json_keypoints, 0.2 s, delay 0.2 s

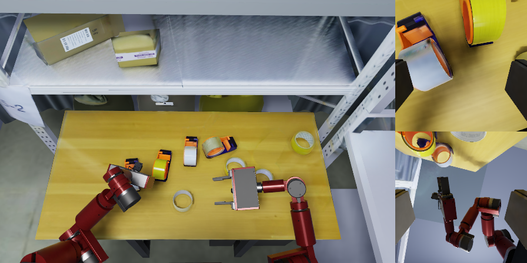R 383 -111 177, 1 96 -28, -97 -5 -22, 78. L 448 184 149, 32 -14 -94, -33 -95 3, 78. Camera 12 -7 1307, 48 -3 -88, -1 -100 2
{"right": {"points": [381.4, -225.9, 211.2, 430.2, -108.1, 188.2, 334.8, -113.5, 166.7]}, "left": {"points": [409.9, 201.3, 261.7, 432.2, 137.9, 150.9, 464.1, 230.5, 147.7]}}

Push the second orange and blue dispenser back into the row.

{"done": true}
